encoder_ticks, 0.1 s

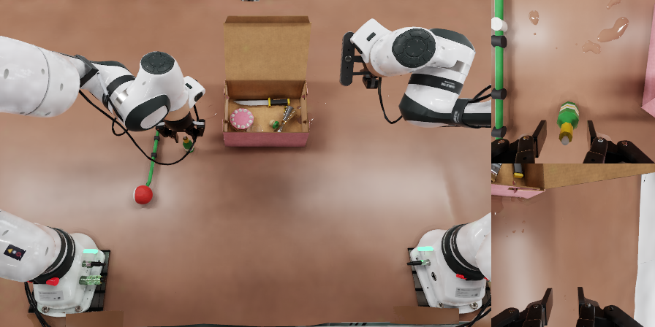R joints 41 -10 -15 -145 -55 155 -14, 492 -306 226, 55 -6 -83, 83 -1 55, 33. L joints -23 8 -19 -143 4 150 -47, 343 211 73, -1 0 -100, 1 -100 0, 51. Camera -121 20 1020, 37 1 -93, -1 -100 -1
2517,1934,1880,393,1423,3808,1887,33,1785,2141,1826,421,2098,3751,1510,51

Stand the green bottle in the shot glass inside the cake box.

2494,1815,1832,304,1445,3826,1791,33,1786,2123,1828,407,2099,3754,1508,50
